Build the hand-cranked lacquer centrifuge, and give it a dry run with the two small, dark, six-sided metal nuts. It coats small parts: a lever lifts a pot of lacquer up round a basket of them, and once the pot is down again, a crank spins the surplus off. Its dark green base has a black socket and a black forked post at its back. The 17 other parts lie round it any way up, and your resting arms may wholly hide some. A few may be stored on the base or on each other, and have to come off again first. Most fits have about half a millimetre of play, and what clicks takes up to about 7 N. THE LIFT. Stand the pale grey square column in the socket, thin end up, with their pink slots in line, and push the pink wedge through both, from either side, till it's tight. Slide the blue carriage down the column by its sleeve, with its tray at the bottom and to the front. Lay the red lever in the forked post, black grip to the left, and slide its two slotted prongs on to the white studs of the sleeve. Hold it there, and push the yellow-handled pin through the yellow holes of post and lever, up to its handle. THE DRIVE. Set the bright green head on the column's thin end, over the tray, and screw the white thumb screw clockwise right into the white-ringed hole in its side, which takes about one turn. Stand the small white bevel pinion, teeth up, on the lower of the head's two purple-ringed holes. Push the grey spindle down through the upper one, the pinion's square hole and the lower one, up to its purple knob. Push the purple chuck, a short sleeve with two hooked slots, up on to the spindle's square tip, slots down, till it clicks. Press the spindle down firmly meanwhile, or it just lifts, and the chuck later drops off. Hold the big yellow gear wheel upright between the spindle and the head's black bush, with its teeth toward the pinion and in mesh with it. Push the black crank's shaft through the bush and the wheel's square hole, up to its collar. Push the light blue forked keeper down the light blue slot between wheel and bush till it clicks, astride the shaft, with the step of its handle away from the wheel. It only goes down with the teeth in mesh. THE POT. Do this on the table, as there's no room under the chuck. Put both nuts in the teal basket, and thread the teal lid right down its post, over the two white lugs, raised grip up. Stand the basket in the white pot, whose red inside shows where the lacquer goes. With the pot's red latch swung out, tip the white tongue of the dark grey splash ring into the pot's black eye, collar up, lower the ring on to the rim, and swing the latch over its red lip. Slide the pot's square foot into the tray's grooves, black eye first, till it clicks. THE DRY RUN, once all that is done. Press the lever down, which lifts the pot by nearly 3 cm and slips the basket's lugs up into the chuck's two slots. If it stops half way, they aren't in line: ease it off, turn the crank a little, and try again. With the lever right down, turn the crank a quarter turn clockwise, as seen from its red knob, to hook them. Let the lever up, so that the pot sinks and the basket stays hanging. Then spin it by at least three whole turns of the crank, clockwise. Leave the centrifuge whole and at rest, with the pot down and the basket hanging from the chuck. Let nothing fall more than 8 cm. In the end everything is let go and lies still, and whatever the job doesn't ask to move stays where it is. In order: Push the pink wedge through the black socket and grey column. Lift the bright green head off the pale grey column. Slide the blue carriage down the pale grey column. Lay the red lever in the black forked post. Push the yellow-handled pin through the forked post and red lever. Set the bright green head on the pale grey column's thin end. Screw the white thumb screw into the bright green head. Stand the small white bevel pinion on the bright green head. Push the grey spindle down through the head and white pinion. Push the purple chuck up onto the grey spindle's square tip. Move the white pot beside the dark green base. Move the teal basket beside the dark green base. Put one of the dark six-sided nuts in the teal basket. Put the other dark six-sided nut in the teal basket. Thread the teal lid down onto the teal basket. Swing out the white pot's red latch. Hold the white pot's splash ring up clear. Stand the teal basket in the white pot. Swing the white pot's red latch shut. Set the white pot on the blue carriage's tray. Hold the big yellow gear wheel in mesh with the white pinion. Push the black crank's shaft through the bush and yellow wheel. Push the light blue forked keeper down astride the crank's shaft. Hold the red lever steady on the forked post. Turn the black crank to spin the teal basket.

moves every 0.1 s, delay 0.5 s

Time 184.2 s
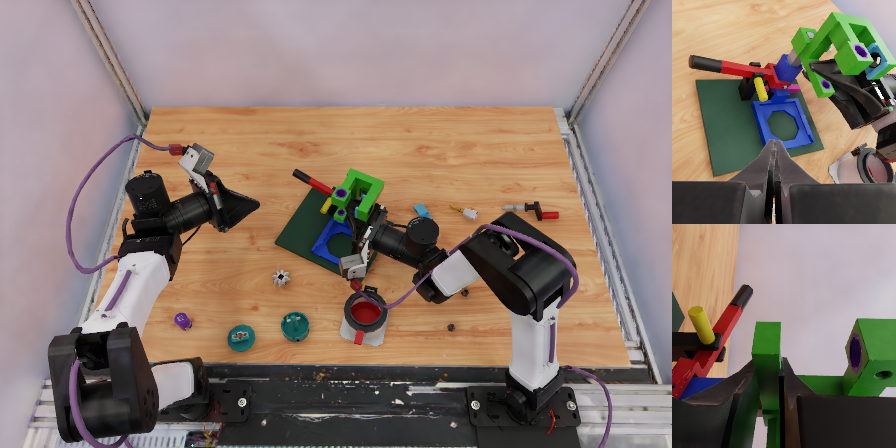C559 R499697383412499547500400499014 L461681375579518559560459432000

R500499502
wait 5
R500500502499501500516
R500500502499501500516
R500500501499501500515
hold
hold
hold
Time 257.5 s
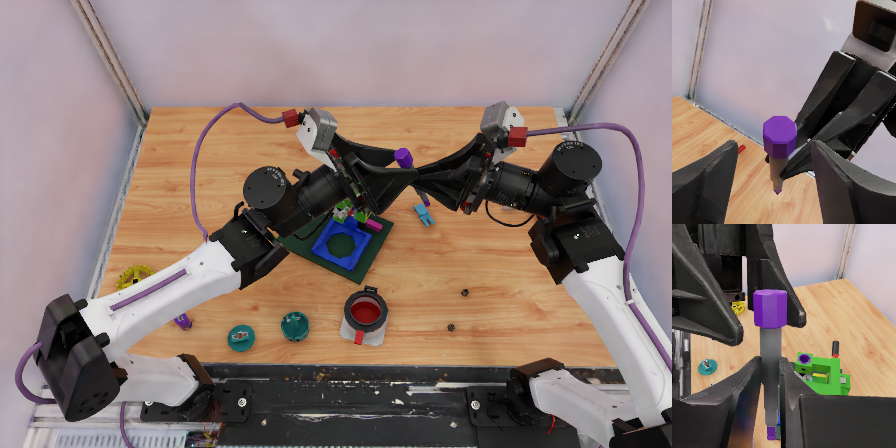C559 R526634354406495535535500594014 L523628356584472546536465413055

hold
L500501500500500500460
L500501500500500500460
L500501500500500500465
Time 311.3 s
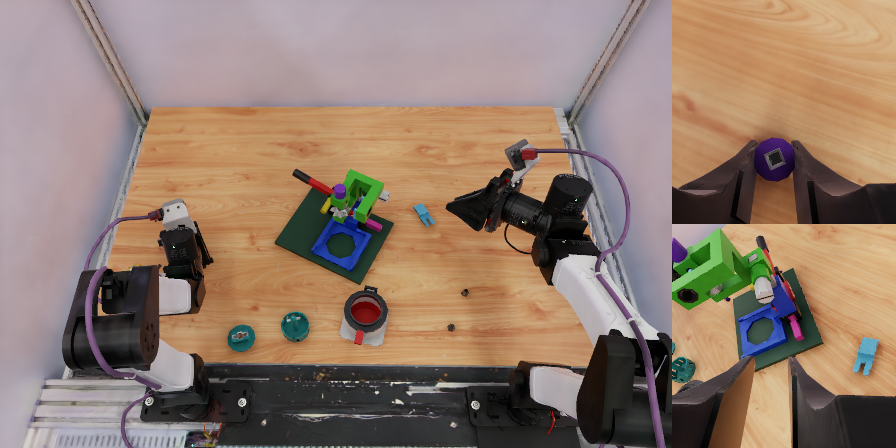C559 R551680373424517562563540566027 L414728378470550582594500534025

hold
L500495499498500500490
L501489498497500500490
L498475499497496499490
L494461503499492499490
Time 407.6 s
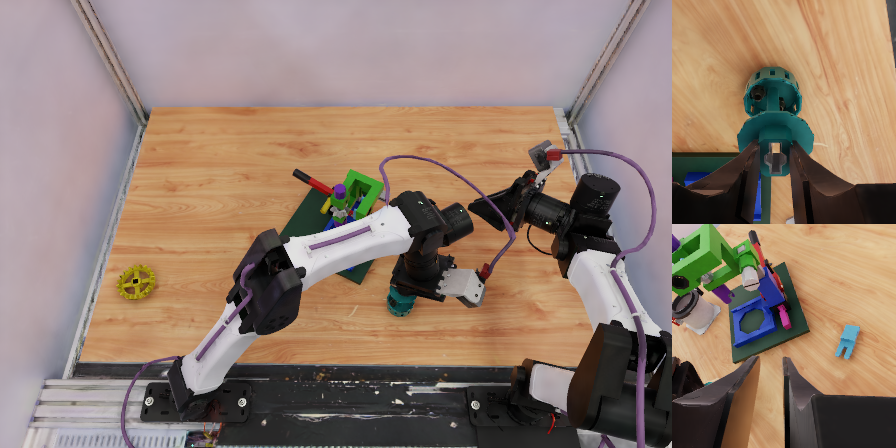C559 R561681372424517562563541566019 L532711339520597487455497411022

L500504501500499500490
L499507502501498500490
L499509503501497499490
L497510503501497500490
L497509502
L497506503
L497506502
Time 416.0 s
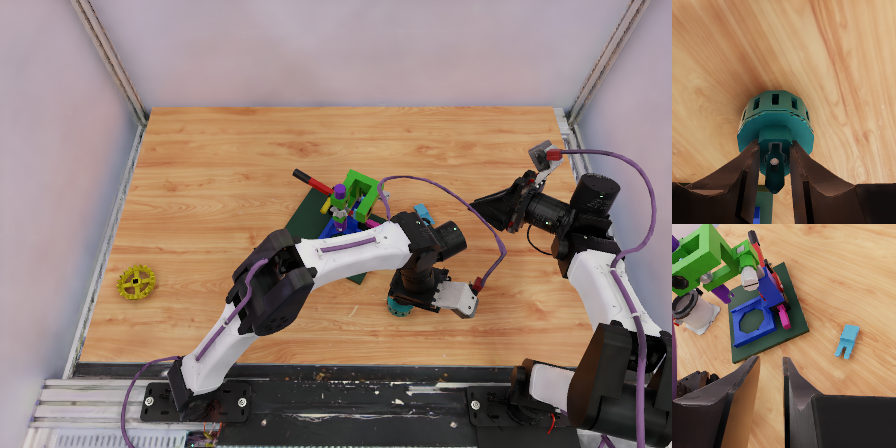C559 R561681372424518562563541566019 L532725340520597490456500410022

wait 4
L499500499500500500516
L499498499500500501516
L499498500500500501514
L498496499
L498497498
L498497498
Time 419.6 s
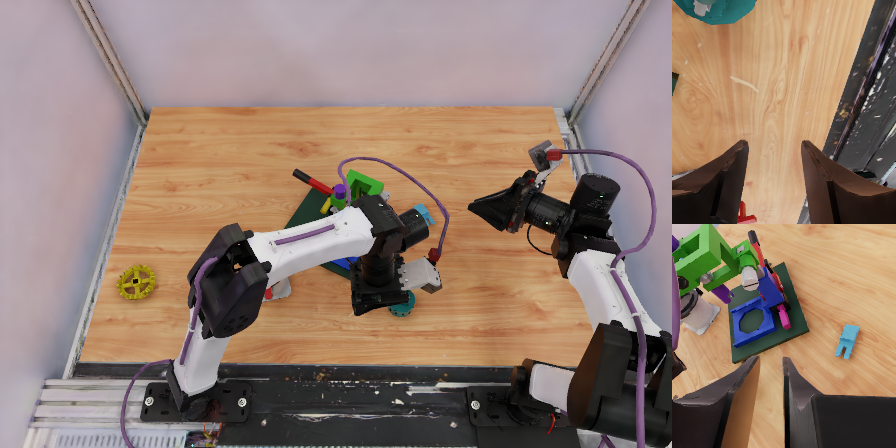C559 R561681372424518562563541566019 L503712331507598483517482403040

L458492540511437508500
L457494540511439509500
L458495539511442508500
L460497533511447507500
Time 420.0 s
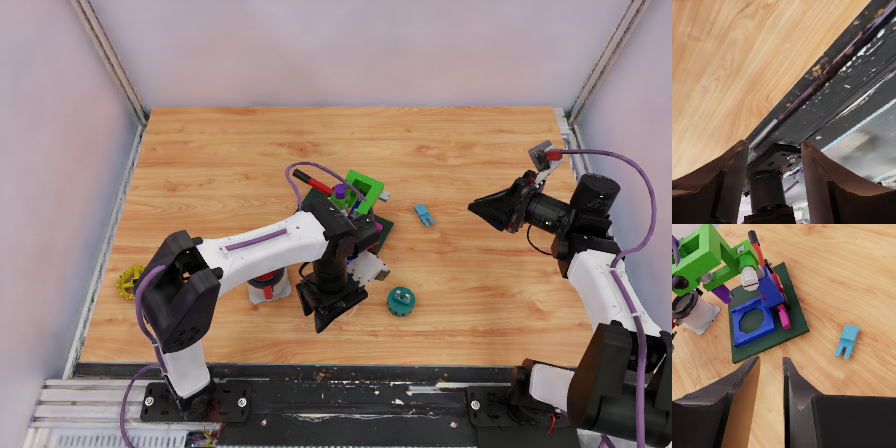C559 R561681372424518562563541566019 L484711326503598482565484426040

L462499528510452506500
L471508517509464504500
L479516510507473503500
L488520502505484502500
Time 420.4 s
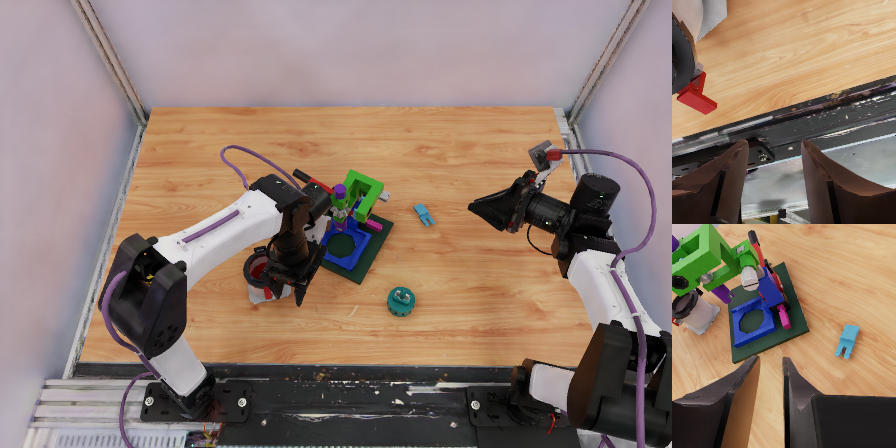C559 R561681372424518562563541566019 L471708340503600493598496482040

L495517500505491501500
L497510503505495501500
L498504504505496500500
L497501505505497500500
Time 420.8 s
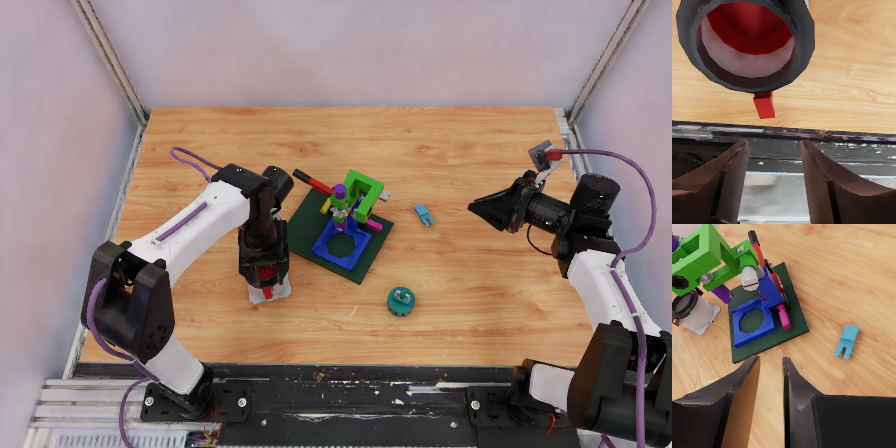C559 R561681372424518562563541566019 L463710344500600499599500516040

L497501503504497501500
L496501502504498501500
L496501501503498501500
L496500501503499501500
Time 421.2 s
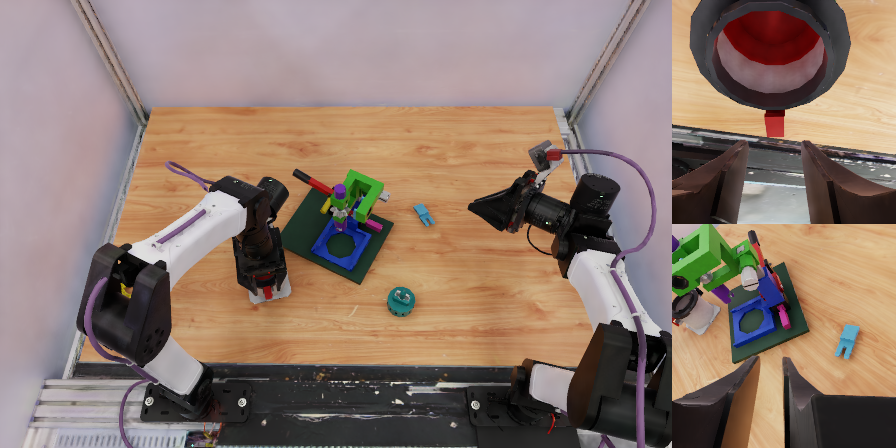C559 R561681372424518562563541566019 L462713344500600499598501521040

L498500501
hold
hold
hold
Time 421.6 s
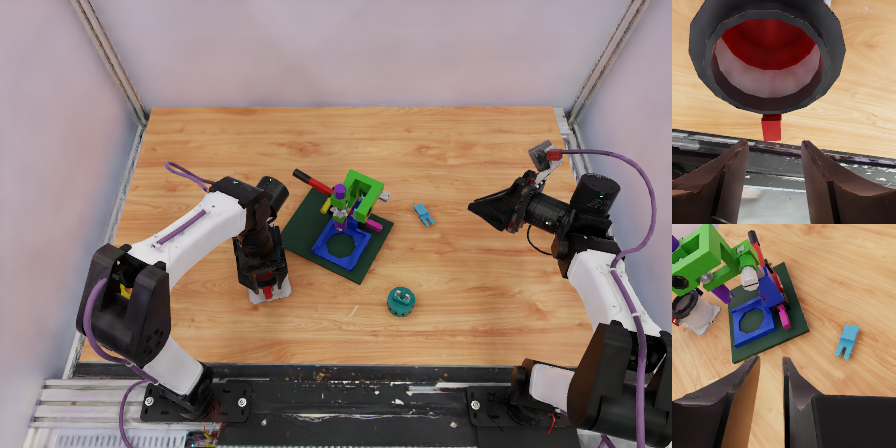C559 R561681372424518562563541566019 L462713344500600501598500522040

hold
hold
L500504498499500500489
L501508497499500500489
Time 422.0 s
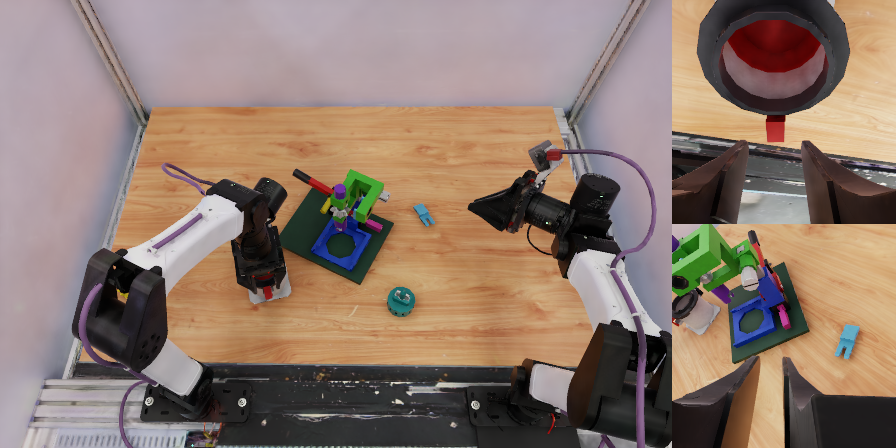C559 R561681372424518562563541566019 L462713345499600504597500523040

L501507497500500500492
L502507498
L502507499
L502506499
L502507498
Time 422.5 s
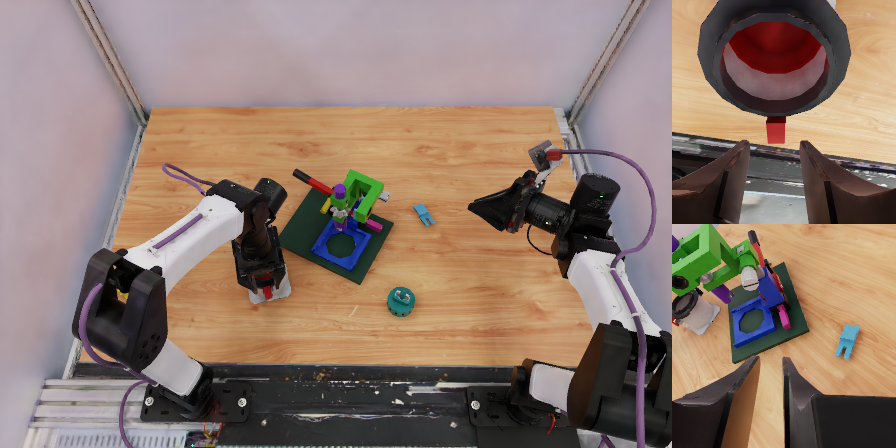C559 R561681372424518562563541566019 L461714344499600503597500523031

L503507498
L503506498
L503503500
L502501501
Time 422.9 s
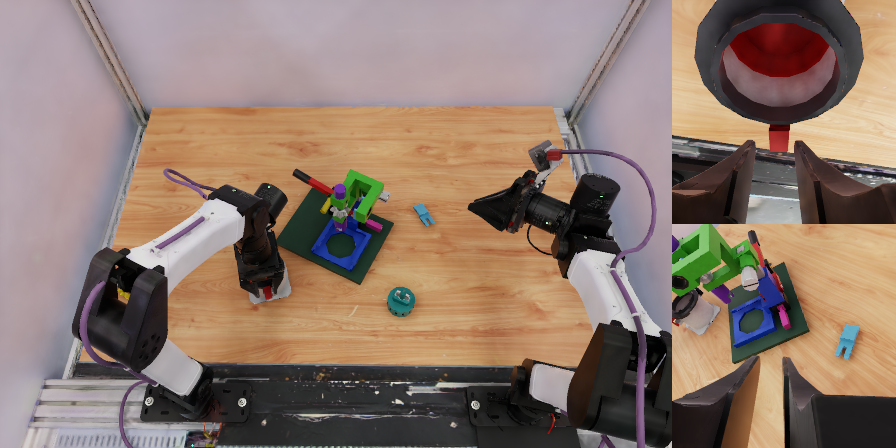C559 R561681372424518562563541566019 L461717343498600503597501523030

L502499502
hold
hold
L501499500500499500470
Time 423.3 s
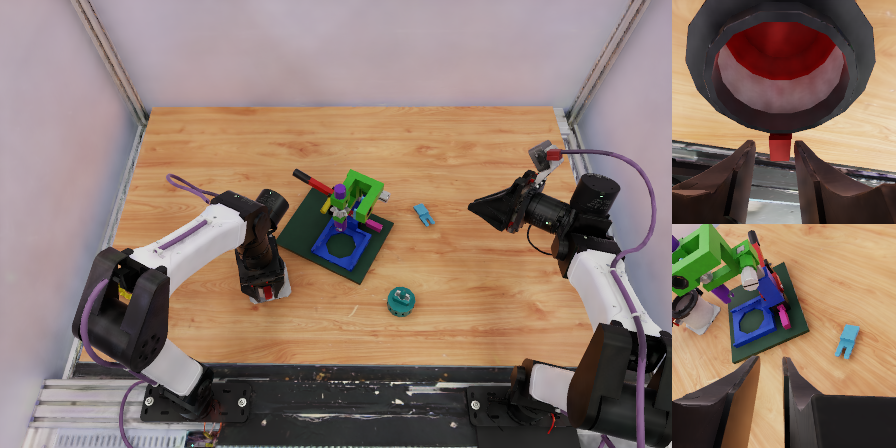C559 R561681372424518562563541566019 L461719342498600503597501523030

L501499500500499500470
L501499500501500500481
L501499500500500500487
L500499500500500500487
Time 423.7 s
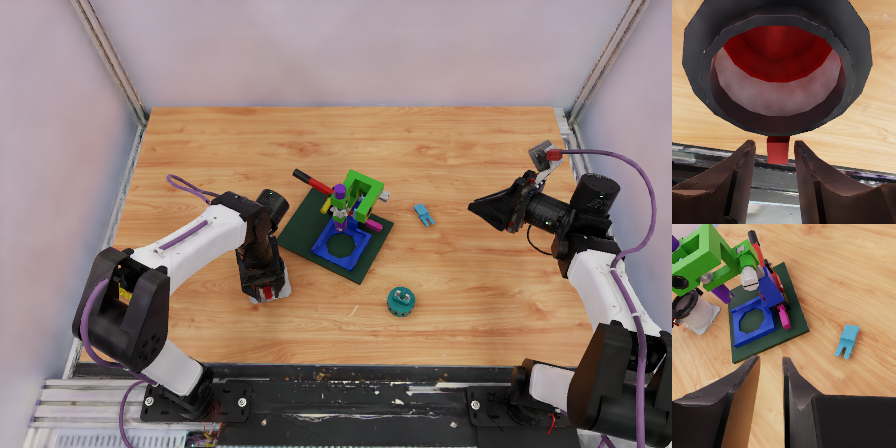C559 R561681372424518562563541566019 L462719343499600503597501523030

L500499500500500500487
hold
hold
hold
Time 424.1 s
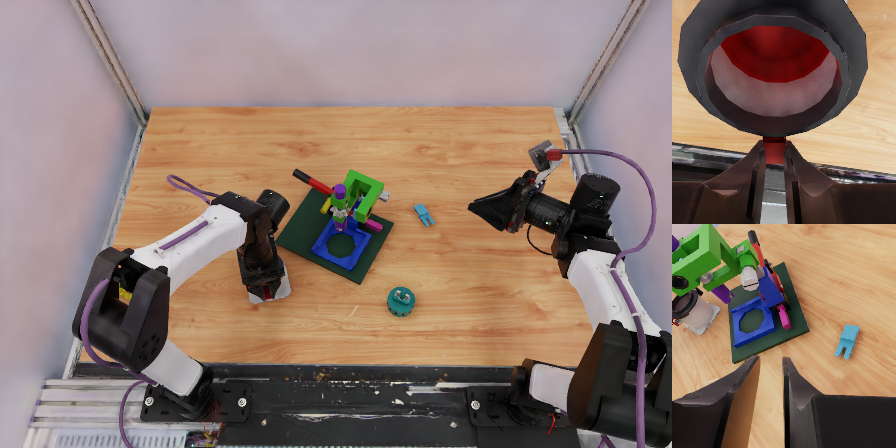C559 R561681372424518562563541566019 L462719343498600503597501524014

hold
L501500499507500501490
L501501498513500503490
L500502498519500505490
L500503500521499505490
L499504505523497506490
L499505508524496506490
L499505509525496506490
L499504510525496506490
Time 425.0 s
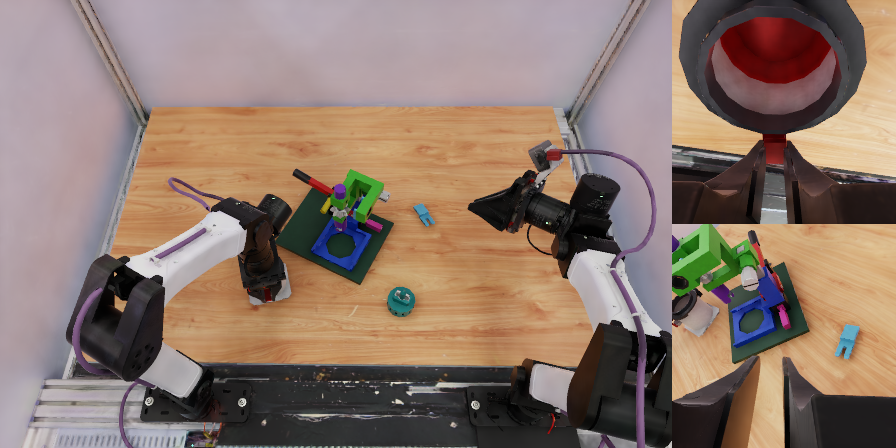C559 R561681372424518562563541566019 L462719340497599512598500522014

L499503511526496506490
L499504511526496506490
L499504511526495505490
L498504511526495505490
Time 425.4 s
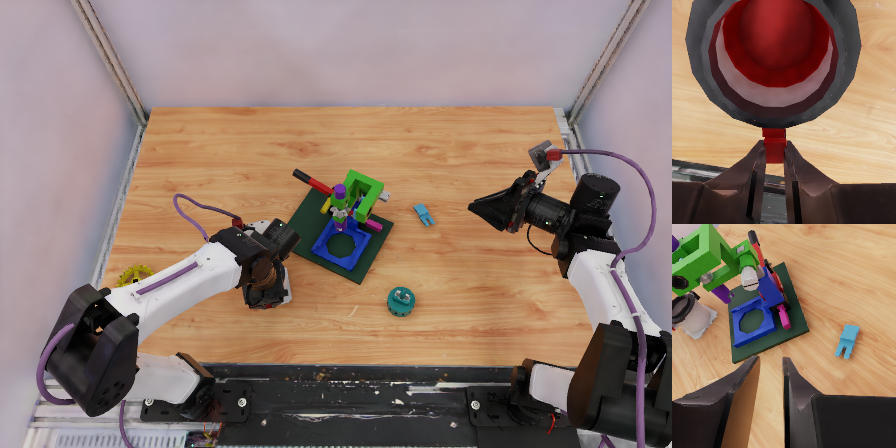C559 R561681372424518562563541566019 L462720339492594532598501520014

L498504510526495505490
L497504510526495506490
L496505509526495506490
L495505509526495506490
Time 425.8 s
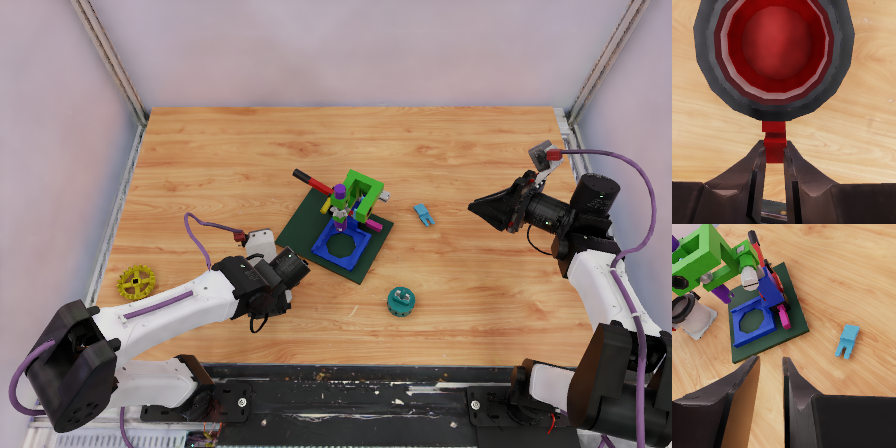C559 R561681372424518562563541566019 L463720339488583555598501520014

L495504508520495505490
L494503508513495504490
L494502506507496502490
L494502505504497502490
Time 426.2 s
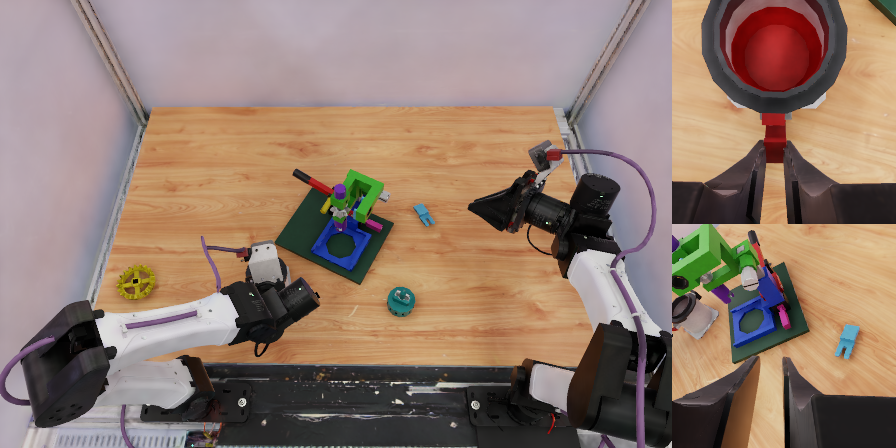C559 R561681372424518562563541566019 L463721339485570570598500520014

L494502504504498502490
L494502504503498502490
L494502504503498502490
L496502502
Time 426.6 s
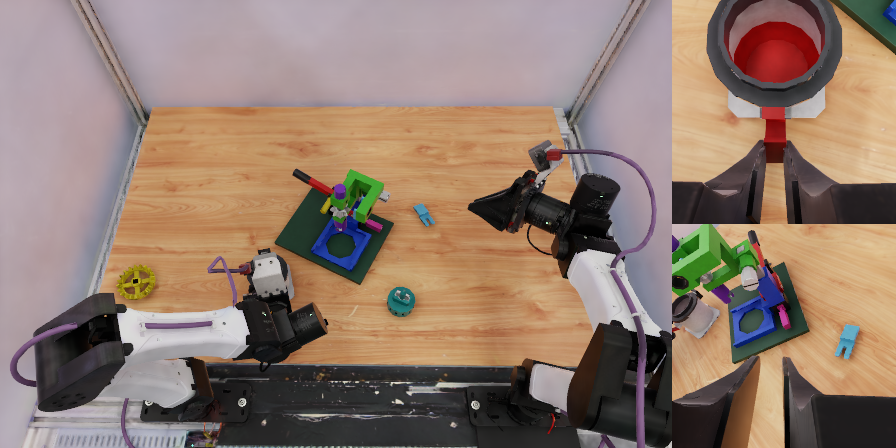C559 R561681372424518562563541566019 L464722340483559579598500521014

L496501501
L497501500
L498501500
hold
